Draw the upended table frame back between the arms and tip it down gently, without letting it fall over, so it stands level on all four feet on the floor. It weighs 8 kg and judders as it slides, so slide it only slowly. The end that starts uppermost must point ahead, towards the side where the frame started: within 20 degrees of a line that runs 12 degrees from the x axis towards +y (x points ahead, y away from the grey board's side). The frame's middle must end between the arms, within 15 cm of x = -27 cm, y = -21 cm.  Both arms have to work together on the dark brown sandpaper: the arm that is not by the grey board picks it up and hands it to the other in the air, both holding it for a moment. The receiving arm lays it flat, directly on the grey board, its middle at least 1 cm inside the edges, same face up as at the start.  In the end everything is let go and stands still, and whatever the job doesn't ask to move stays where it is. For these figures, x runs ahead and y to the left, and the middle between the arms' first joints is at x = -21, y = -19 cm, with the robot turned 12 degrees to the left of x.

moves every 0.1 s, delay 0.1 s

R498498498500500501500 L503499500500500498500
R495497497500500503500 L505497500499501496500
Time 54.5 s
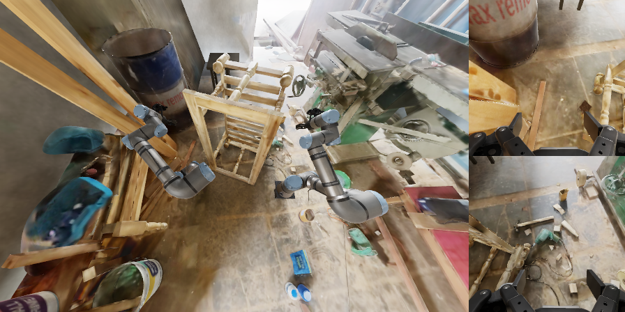C561 R631701421500588548600502497087 L372699431503587549600499497088

R491494494500500505500 L510495499499502493500
R487491491500500507500 L514493499498502491500
R485489489500500509500 L517492499498503489500
R487490491500500508500 L515493499498502490500
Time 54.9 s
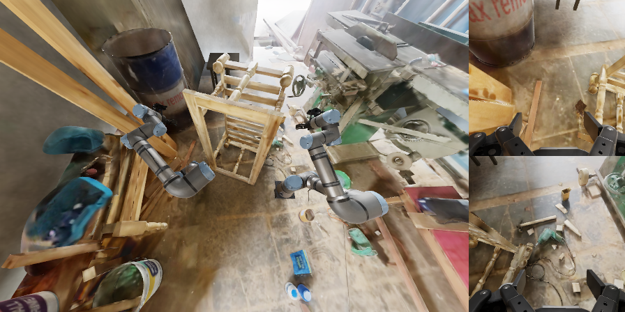C561 R629701420498588547600504497087 L374698431506587548600495496088

R486490490499500508500 L515492499498503490500
R485490490499500508500 L515492499498503490500
R483489489499500509500 L516492499498503489500
R482488489499501510500 L517491499498503488500
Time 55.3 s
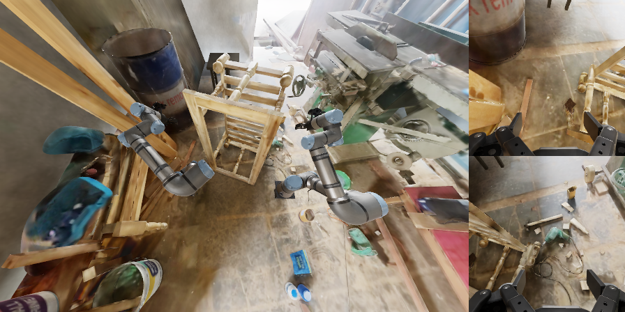C561 R625698417491588547599512497087 L378696430516587546599485494088

R481488489499500510500 L518491498497503488500
R481487489499500510500 L518491498497503488500
R480487489499500510500 L518491498497503488500
R480487489499500511500 L518491498497503488500
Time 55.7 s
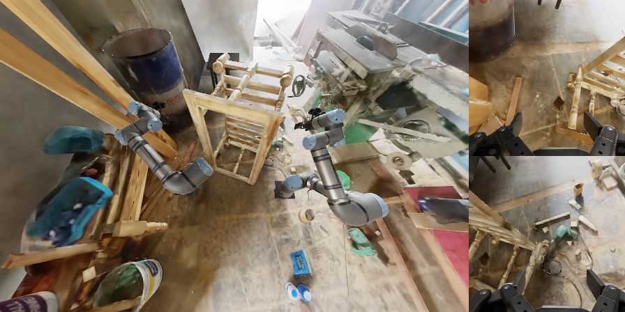C561 R621695415484587546598520497087 L383694430526586543597475492088

R480487488499500511500 L518491498497503488500
R480487488499500511500 L518491498498503488500
R484489490499500509500 L514492498498502490500
R485489490499500508500 L514492499498502490500
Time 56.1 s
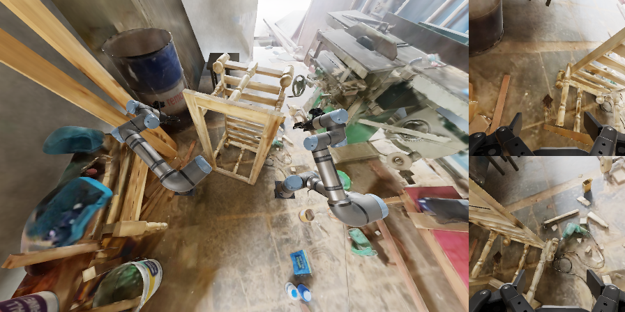C561 R616693412476586546596528497087 L387692429535584540593466490088

R485488490499500508500 L514492499498502490500
R484487489499500509500 L515491499498502490500
R482486489499500510500 L516491498498502489500
R482486488499500510500 L516490498498502489500
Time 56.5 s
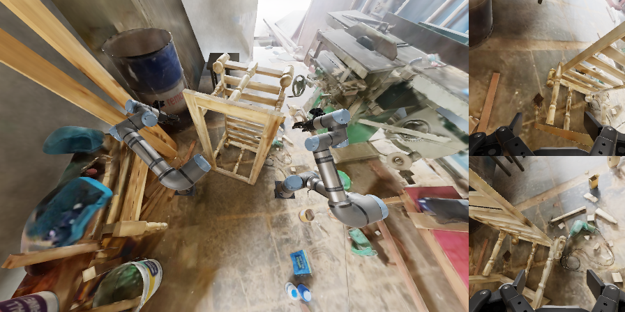C561 R612690410470584545594535496087 L391690428543582538590458489088

R485488490499500509500 L514491498498502490500
R485488489499500509500 L514491499498502490500
R485487489499500509500 L514491499498502490500
R485486488499500509500 L514490499498502490500
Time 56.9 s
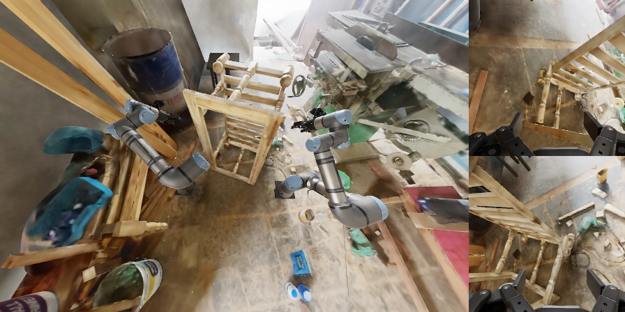C561 R608687407464582544591542496087 L394688428551578536586450488088

R485485487499500509500 L515490499498502489500
R485484487499500509500 L515489499498502489500
R486486488499500509500 L513490499498502490500
R486485487499500509500 L513490500498502490500
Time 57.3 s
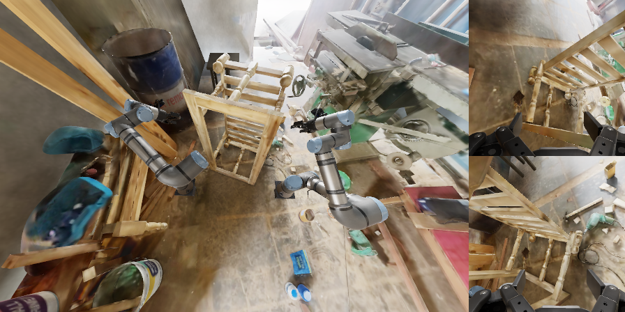C561 R605684404458580544587549496087 L398686427558574534581443488088

R487485487499500509500 L513490500498501490500
R487484486499500509500 L514490500499501490500
R487483486499500509500 L515489500499501489500
R486483485499500509500 L515489500499502489500
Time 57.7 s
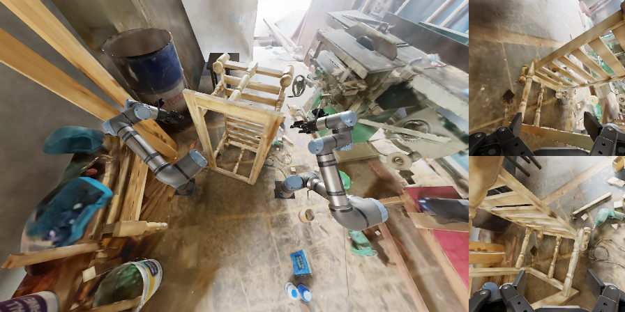C561 R602681401452577543583555495087 L401684427564570532576436488088

R487484486499500509500 L514490500498502490500
R487484486499500509500 L514490500498502490500
R486484486498500509500 L514490499498502490500
R486483486498499510500 L515489499498502489500
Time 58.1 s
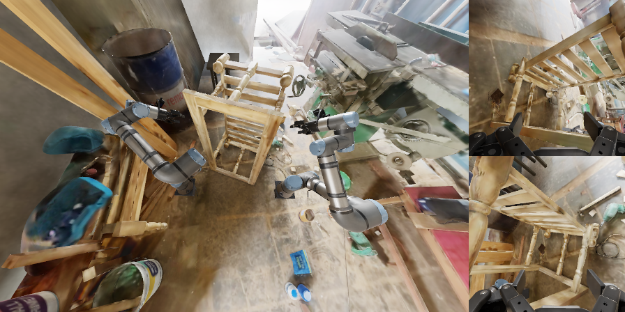C561 R599677398446573542579561494087 L405681427571564530570429488088

R486483486498499510500 L515489499498502489500
R485483486498499510500 L515488499498502488500
R487485488499500509500 L513490500498502490500
R487485488499499509500 L514490499498502490500
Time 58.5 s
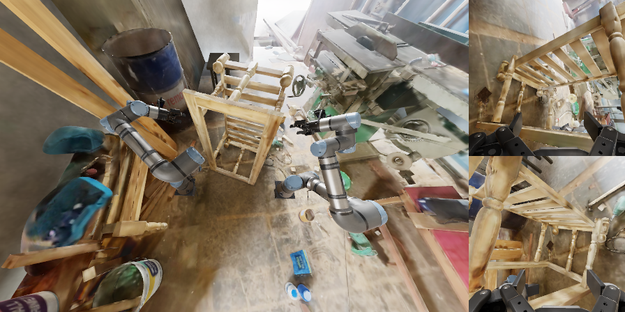C561 R595673395440569540574567494087 L408679427577558527563423488088

R486485489498499509500 L514489499498502489500
R485485489498499509500 L516489499498502489500
R484484489497499510500 L516488499498502488500
R484484488497499510500 L517488498498502488500
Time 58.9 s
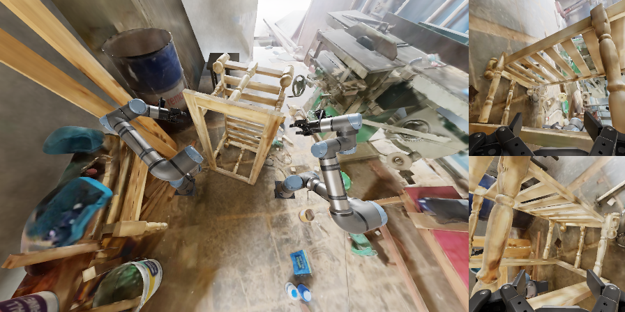C561 R592670392436566539569572494087 L411677426581553525556418488088

R487487490498499508500 L513490499498502490500
R486487491498498508500 L513490498498502490500
R486487491498498508500 L514490498498502490500
R484487491497497509500 L515489498498503489500
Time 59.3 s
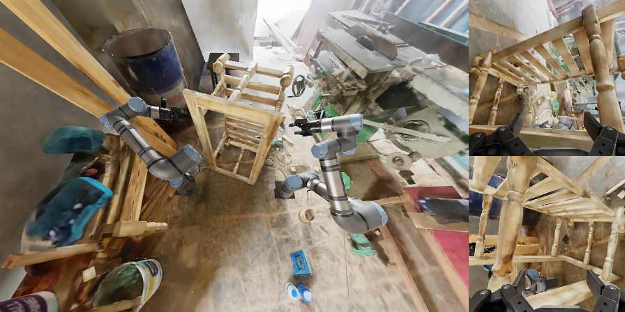C561 R588666390430561537563577493087 L415674426587544523548413489088

R482486491497497510500 L517488498497503488500
R483486492497497510500 L516488498497503488500
R482486492496497510500 L517487497497503488500
R482486492496497510500 L517486497497503488500
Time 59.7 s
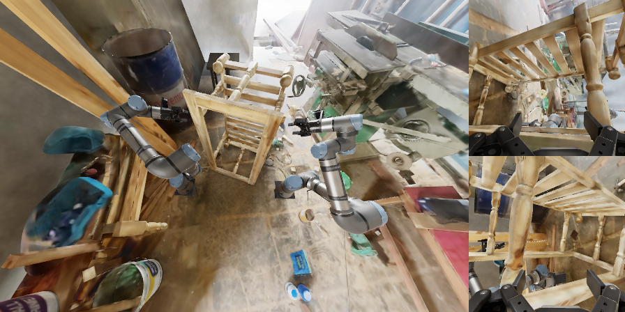C561 R585663388425557535558581492087 L419672425591537520540409490088

R481487492495497510500 L517485497497503487500
R480487492495496510500 L518484497497503487500
R482488493495497509500 L516486497497502488500
R482489493495496509500 L515486497497502488500
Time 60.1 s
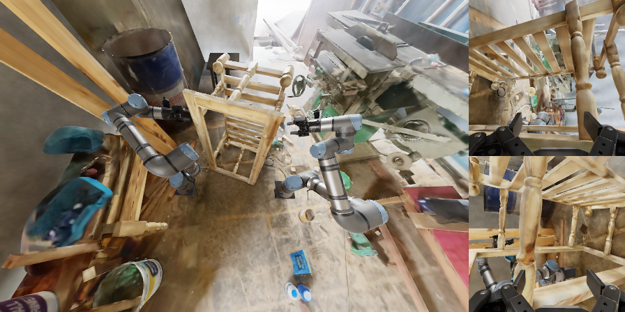C561 R580660386419551531550586491087 L423668424595527516529405492088

R483490494495496508500 L515486498496502489500
R484490494496496508500 L514486498496502489500
R484491494496496507500 L514486499496502489500
R485492494496496507500 L513487499497502490500
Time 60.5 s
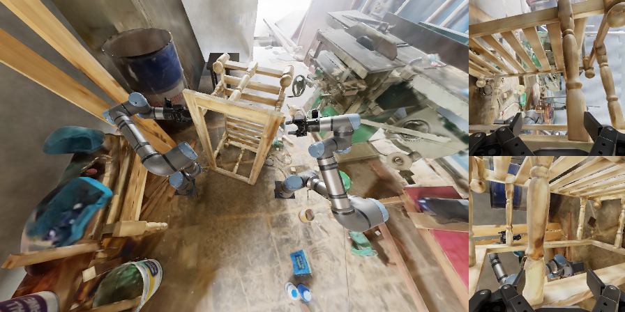C561 R576657384415546526545589489087 L427665423597518514519402494088

R486492495496497506500 L512488499497502491500
R490495496497498505500 L509491499498501493500
R491496497497498504500 L508492499498501494500
R492497497498498503500 L507492500498501495500
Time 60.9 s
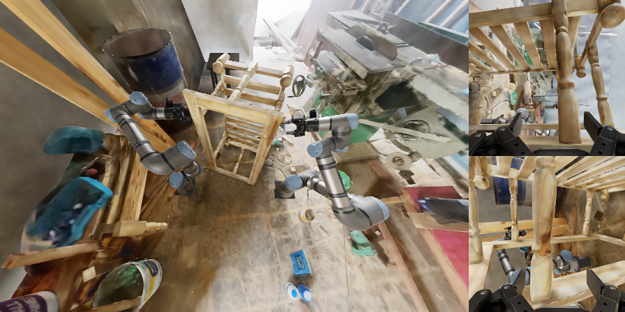C561 R573655383412542523540591488087 L430662423599511512512401497088

R492497498498498503500 L507492500498501495500
R493497498498498503500 L507493500498501495500
R493497498498498503500 L507493500498501495500
R493498498498498503500 L506494500498500496500
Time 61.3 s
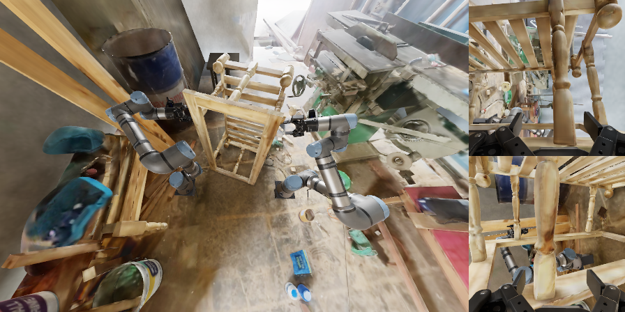C561 R571654382411540521538592487087 L432660423599507511508400498088

R494498498498498502500 L506494500498500496500
R494498498498498502500 L505495500499500496500
R495498498 L504495500499500497500
R495499499 L504496501499501497500
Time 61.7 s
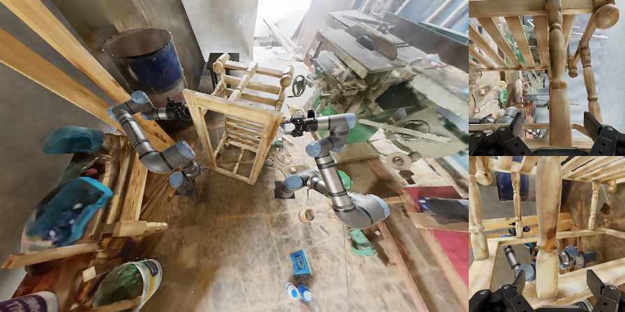C561 R570653381410538519536592486087 L433659423599504511504400500088

R496499499499499501500 L504496501499501497500
R497500500 L503497501
R497500500 L503497501
R497500500 L503498500
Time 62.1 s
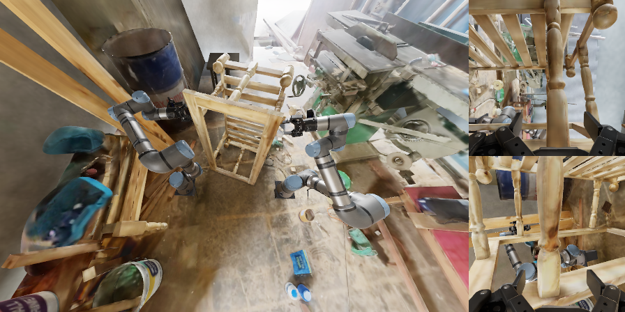C561 R569653381409538518536592486087 L434658423599502510502400500088

R497500500499500501500 L503498500
R497500500 L503498500499500499500
R497500500 L503498501
R497500500 L503498501
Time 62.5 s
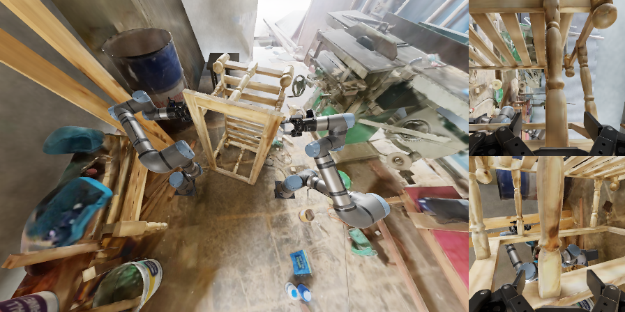C561 R568653381409537517535592485087 L435657423599501510501400501088

R497500499499499501500 L504498501499500498500
R497500499 L504498501
R497500499 L504498500
R497500500 L503498500
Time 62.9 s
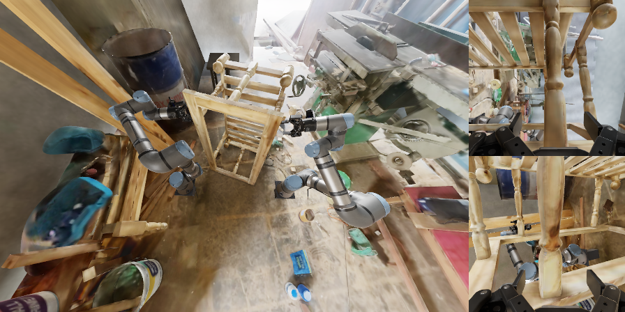C561 R568653381409537517535593485087 L436657423599500510500400501088

R497501500 L502499500
hold
hold
hold
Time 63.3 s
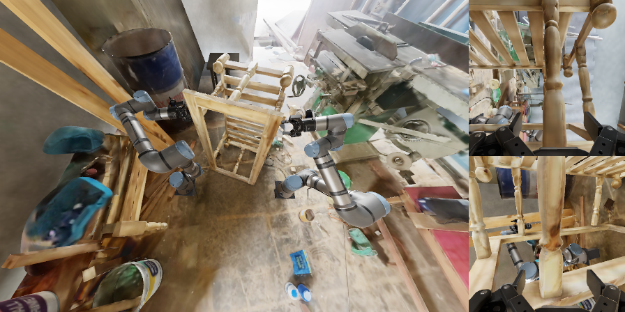C561 R567653381408537516534593485087 L436657423599500510499400502088

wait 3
R498500500 L502500500
R496501500 L505499500
R490502501500499501495 L510498499500500501494
R486503501500499501495 L515498498500500501494
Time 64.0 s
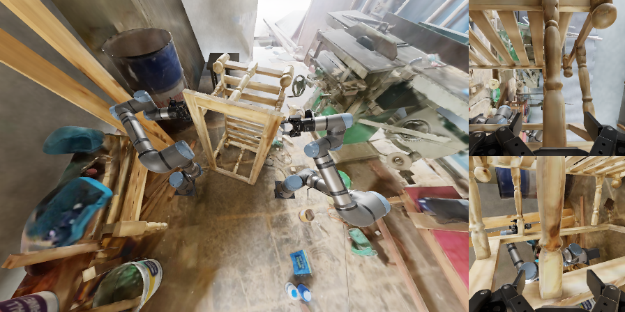C561 R566653381408537516534593485087 L437657423599499510499400502088

R484503501500499501495 L517497497500500501494
R483504501500499500490 L519497497501500501488
R483504501500499500493 L518497497501499501493
R484504501500500500495 L518497498501499501494
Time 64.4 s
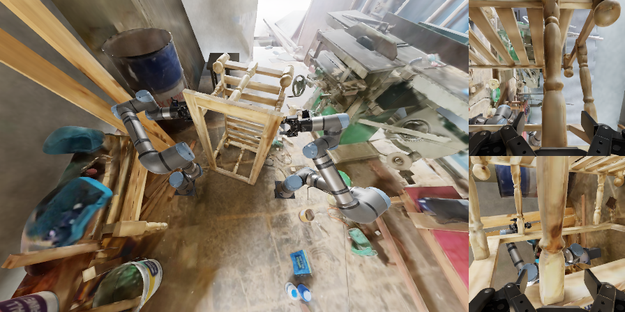C561 R563654381408536515534593485082 L440656423599500510500400502082

R485504501500500500495 L516498498501499501494
R486504501 L515498498
R487503501 L514499499
R490502501 L511499499
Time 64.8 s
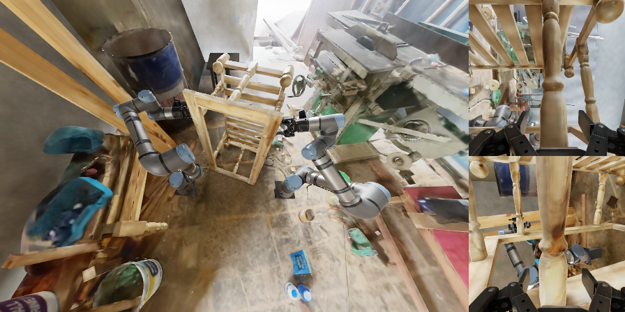C561 R559655382408536515534593485077 L444656422599500511500400501076

R491502501500499500496 L510499499500500501494
R492502500 L509499499500500501494
R493502501 L509499499500500501494
R493503501 L508499499
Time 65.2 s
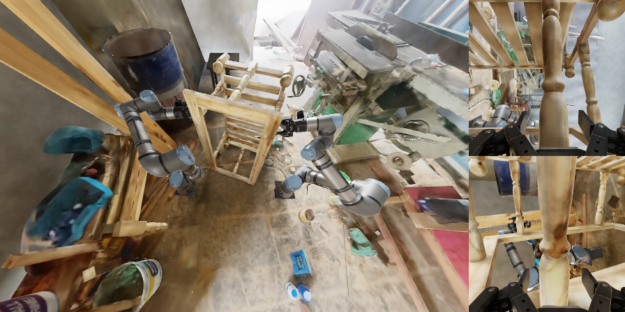C561 R557656382408536515534593485076 L447656422599501511501400502073

R493503501 L508499499
R493503501 L507499499
R494502501 L507499499
R495502501 L506499500
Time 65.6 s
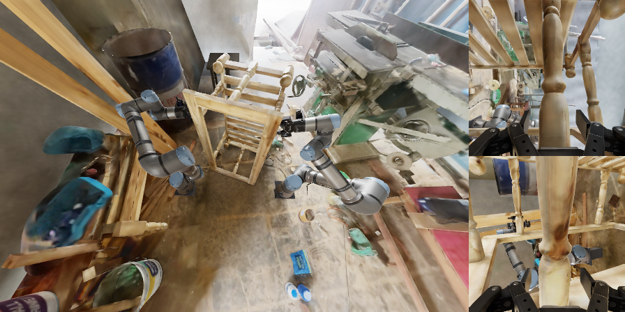C561 R555656382408536514534593485073 L449656422599501511501400502069

R495502501 L506499500
R496502501 L505499500
R496501501 L504499499
R496501501500500500494 L504499499501500500494
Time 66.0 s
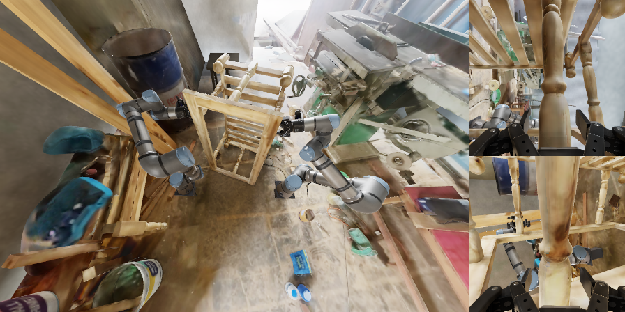C561 R554657382408536514534593485073 L450656422599501511501400502069

R496501501500500500494 L504499499501500500494
R496502501500500500494 L504499500501500500494
R496502501 L504499500
R496502501 L504499500
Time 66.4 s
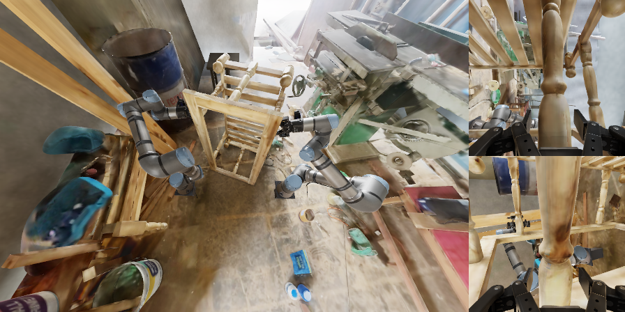C561 R553657382408536514534593485068 L451656422599501511501400501064

R497501501 L503499500
R498501500500500500493 L503499500500500501492
R498501500500500500493 L502499500500500501492
R499501500500500500488 L502499500500500501487
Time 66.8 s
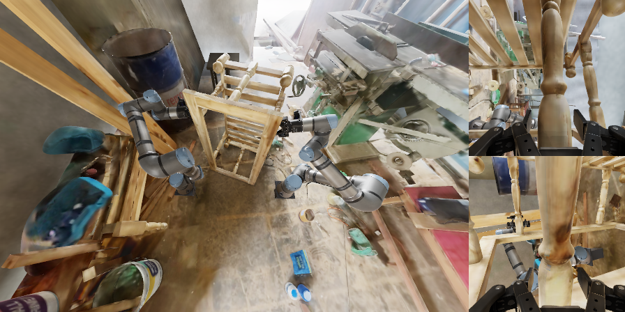C561 R552657382408536514534593485067 L452656422599501511501400501063

R499501500500500500488 L502499500500500500487
R499500500500500500490 L501499499500500500492
R499500500500500500492 L501499499500500500492
R500500500500500500493 L501499499501500500495
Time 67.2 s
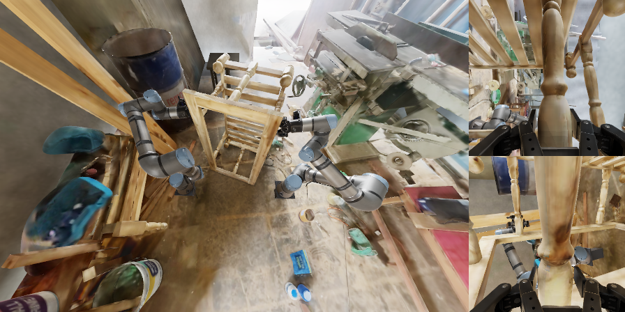C561 R552658382408536514534593485057 L452656422599501511501400502051

R500500500500500500495 L501499499501500500495
R500500500500500500494 L501499499501500500495
R500500500500500500495
R500500500500500500494 L500499500500500500494
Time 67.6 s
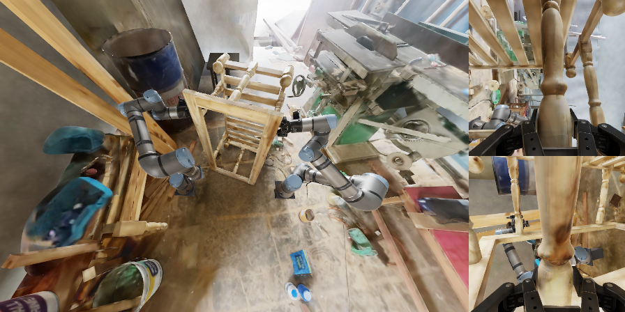C561 R552658382408536514534593485050 L452655422599501511501400501046

R500500500500500500495 L500500500500500500495
R500500500500500500486 L500500500500500500486
R500500500500500500487 L500500500500500500486
R500500500500500500489 L499499500500500500487
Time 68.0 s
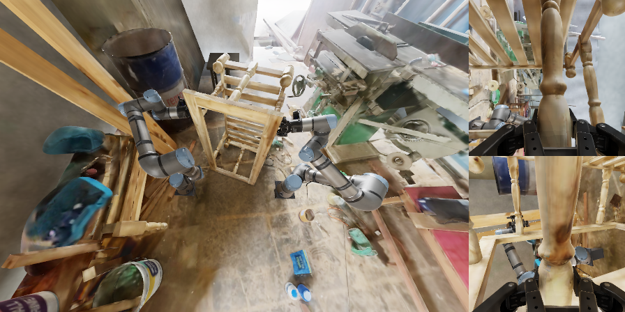C561 R552657382408536514534593485046 L452655422599501511501400501043

R500501500500500500490
R500501500500500500490
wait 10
R500501501 L500498501
R501500502 L500498502
R502499506 L501496505499500501490
R503497509498500500490 L503495509
R505495513 L504493513
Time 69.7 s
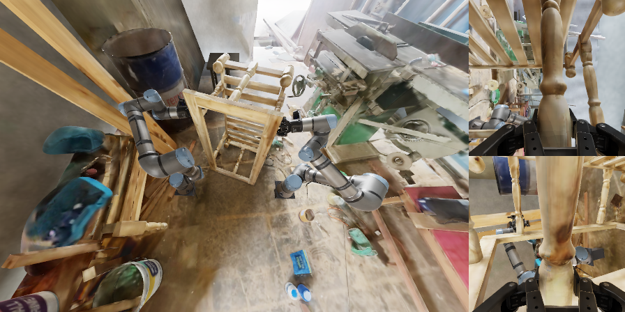C561 R552657383408535514533593485045 L452655423599501511501400502043

R507493517497500501490 L506491517498500501490
R506494515 L506491515
R507493517 L506491517498500501490
R508493518497500501490 L507490518498500502490
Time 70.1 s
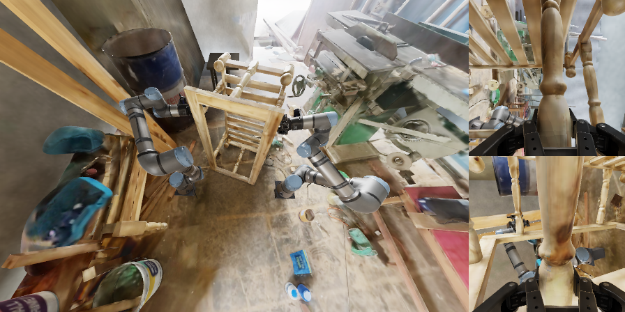C561 R553656386407535514533593484045 L454654426599502511502400503043

R508492519497500501490 L507490519497500502490
R507493517 L506491516
R507492517497501501490 L507490517
R508492518 L507490518498499501490
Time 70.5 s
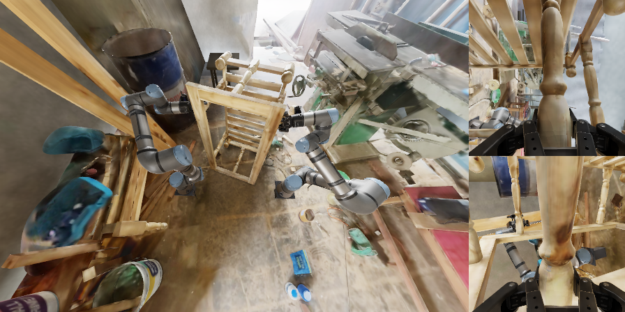C561 R555654390407535513532593482045 L455652430599504510503400506043

R508491519497501501490 L507489519498499501490
R508491519 L507489519
R508491520497500501490 L507489520498499501490
R509491521 L508489520497500502490
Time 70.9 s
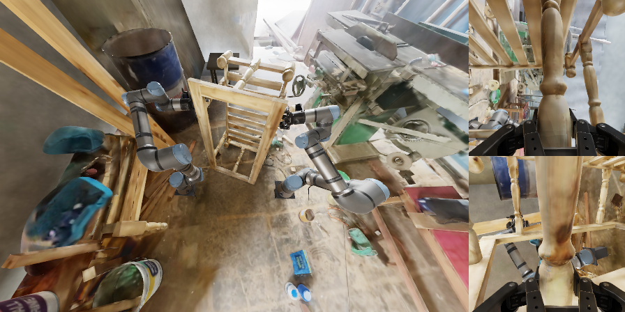C561 R556653394407535512532593479044 L457651434599504510504400507043

R509491522497500501490 L508489521497500502490
R509491521 L508489520497500502490
R509491521498500502490 L508489520
R509491521498500502490 L508489521498499501490
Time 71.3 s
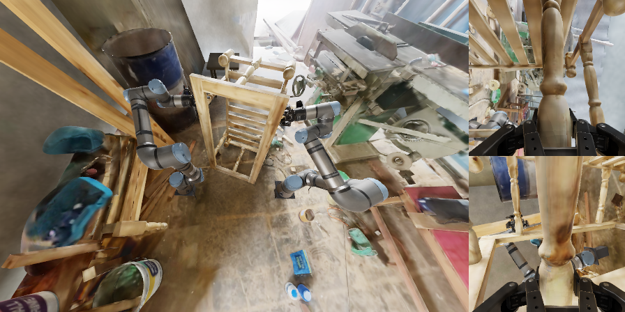C561 R558651399407534511531592477044 L459648439599506510505401510043

R509491522498500502490 L508489521498499501490
R508492519 L507490518
R508492519498500501490 L507490519498499501490
R508493519498500501490 L507491519
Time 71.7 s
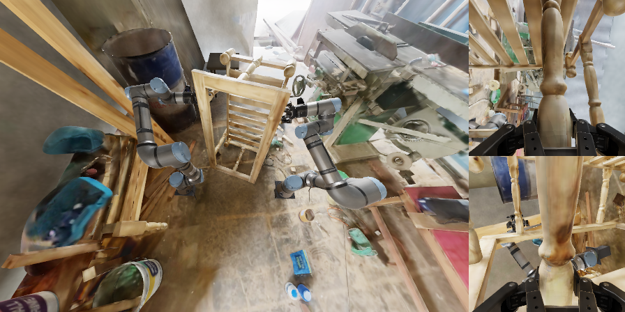C561 R560649403406533510530592475044 L461647443599507510506401512043

R509493520497500501490 L508490520498500501490
R509492521497500501490 L508490521498500501490
R509492522497501501490 L509490522498500501490
R509493520497501501490 L508491520
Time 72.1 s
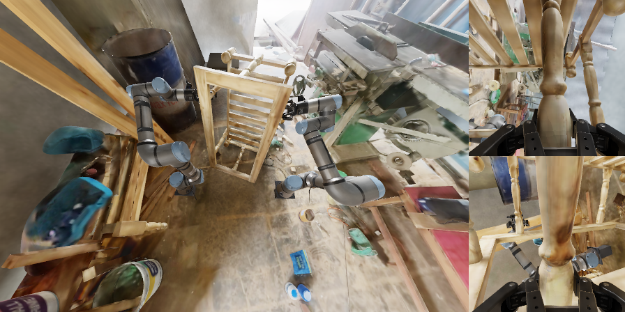C561 R562647408406532510529592473044 L463645448599508510507401515043

R509493520497501501490 L508491520498500501490
R509494520 L508491520498500501490
R508494518498500501490 L507492519
R508494519498500501490 L508492519498500501490
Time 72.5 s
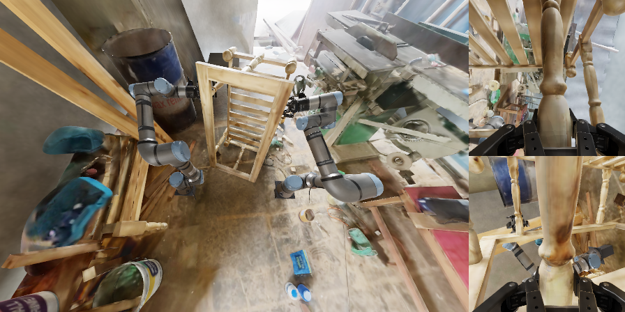C561 R564646413406532509528591471044 L465644453599509510508402517043

R509494520497500501490 L508492520498499501490
R508495519 L507493518
R508495520 L508493519498499501490
R509495520497500501490 L508493520497500501490
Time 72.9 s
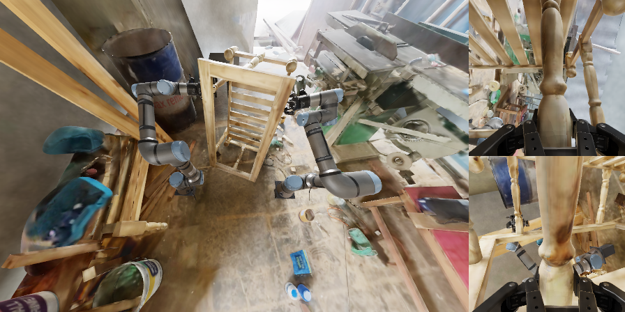C561 R566644417405531508527591469044 L467642458599511510509402519043

R508495519 L507493518
R509495520497500501490 L508493519
R509495521497500501490 L508493520497500501490
R509496521497500501490 L508493520
